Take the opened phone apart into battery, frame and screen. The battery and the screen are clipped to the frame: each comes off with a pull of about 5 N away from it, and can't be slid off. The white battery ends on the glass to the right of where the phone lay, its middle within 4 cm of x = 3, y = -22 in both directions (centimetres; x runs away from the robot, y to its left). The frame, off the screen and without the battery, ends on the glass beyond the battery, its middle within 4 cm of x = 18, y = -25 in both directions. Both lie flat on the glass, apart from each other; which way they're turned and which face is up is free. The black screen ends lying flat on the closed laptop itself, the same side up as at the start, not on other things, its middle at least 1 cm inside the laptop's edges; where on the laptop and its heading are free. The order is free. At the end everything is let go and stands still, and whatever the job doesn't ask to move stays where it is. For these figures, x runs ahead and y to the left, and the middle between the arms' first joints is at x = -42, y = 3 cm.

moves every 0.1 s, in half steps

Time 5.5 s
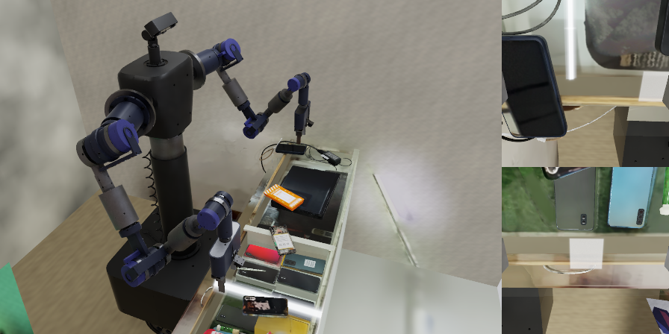C534 R482753463502600498466499406090e425739475 L565752684502600500466501406090e514739709

R508502510500504500500 L494500479499504498500
R520500518499510498500 L485502454497510499500
R535502536499518498500 L476502419495518498485
R547504547500524500500 L468502390492522495485
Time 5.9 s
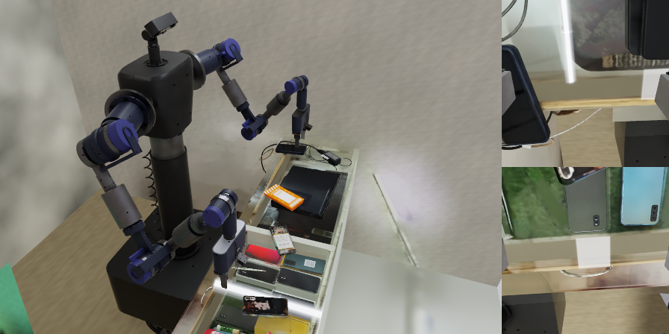C534 R485754468501600499459499409090e428739479 L562752675503600499459500409081e513740705

R552506553500524500500 L466504378492524495483
R552504555499524498500 L465504377492526495487
R551504556499526498500 L465502377492526495483
R551506556499526498500e535492549 L462502375492526495486
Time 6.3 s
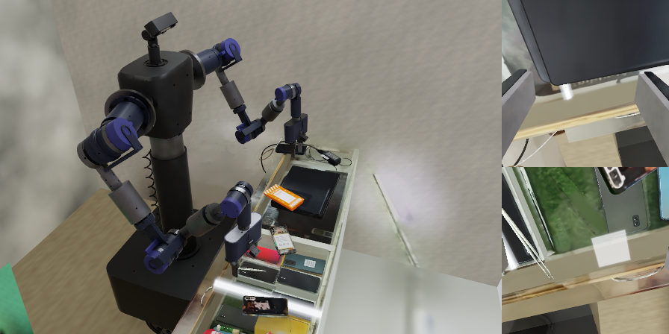C534 R495756480500600499441500419090e436739491 L556752649507599491442497419057e509740693

R552504555499524498500e533490548 L462502375492526495483
R552504555498524501500 L463502377493526494486
R552504555500526500500 L465500377491526493484
R552504555499526498500 L465500377491524493487
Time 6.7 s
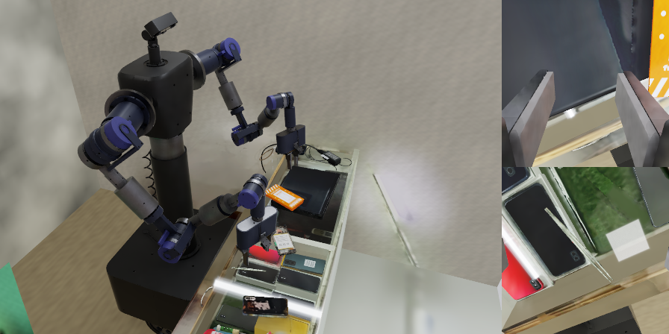C534 R505758492499600500426499433090e443736503 L549753622510598484427496432034e506738682

R551504556499526498500 L463502377492524495483
R551504556499524498500 L463500377492526495486e515478465
R552504553499524498500 L463502377492526495486e522474468
R550504554499524498500 L463502377492526495489
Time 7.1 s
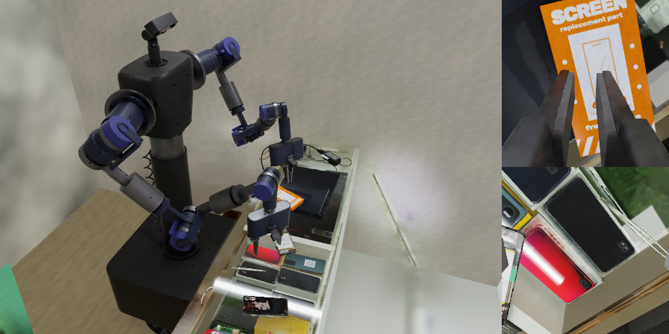C534 R516760504499600500414499449090e448733515 L543753596511597477415497447012e508734674

R546510549499524498500 L466510385494524496495
R545516547499522498500 L466514387493524494500e515472467
R544520543500520500500 L467520395492522495500e521474475
R544522543500520500500 L471526398492522496500
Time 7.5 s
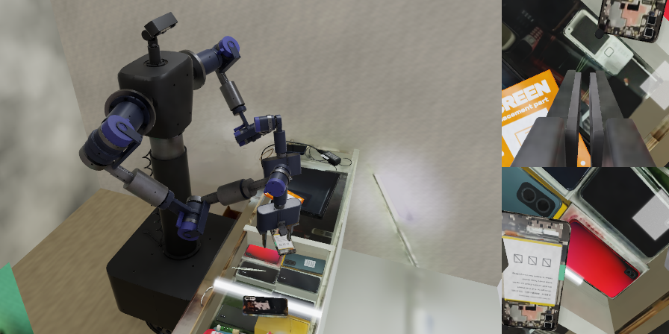C534 R526765516499600501406499466090e452728524 L536757569510595469406498465004e511727665

R541522542499520498500e512488510 L469526399494522496496
R541522540499518498500e512490504 L466524397494520496500
R531516527497512499500 L472518423494516496500e519470476
R521508518497510499500 L479512450495510498500e529474491
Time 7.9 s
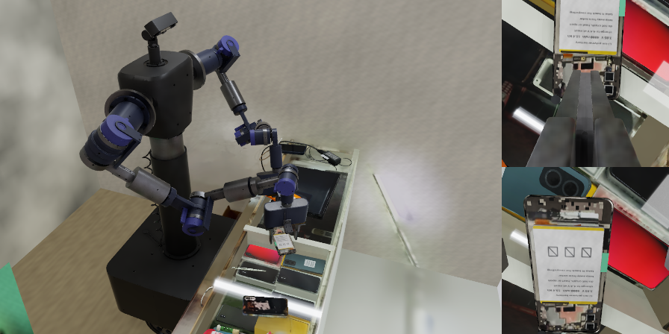C534 R532769524498600501402499478090e454726527 L530762550508593464402500479000e512722658

R513502506 L489508476
R508498497e503502490 L491500493
R505496496e502502489 L493500498
R504496494 L493500498
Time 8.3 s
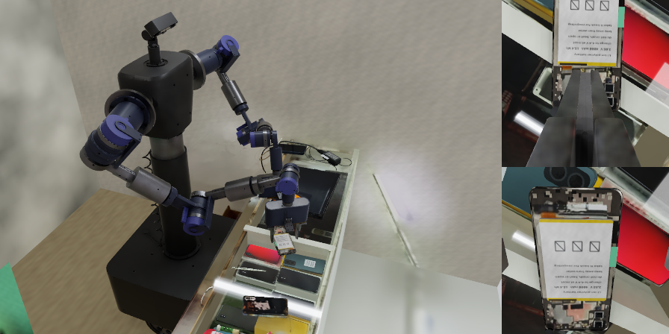C534 R533770526499600501402499480090e455725527 L531762549508593463402501480000e514721658

R505496496 L493500498
R505498496 L493500498
R503498497 L495500498
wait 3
R501508508 L498512501
R501516519 L500526500
R499528532500502500490 L499548498
